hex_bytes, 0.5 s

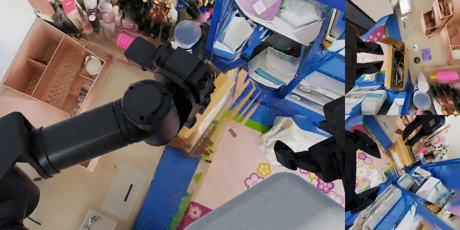R 257 903 172, -24 84 49, 91 2 41, 92. L 52 943 215, 14 99 -8, 59 -1 80, 18. Camera 1138, 0 97 22, 100 0 0

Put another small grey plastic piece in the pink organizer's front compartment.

8008008008008008000005B2927A7F8178048EDCB7
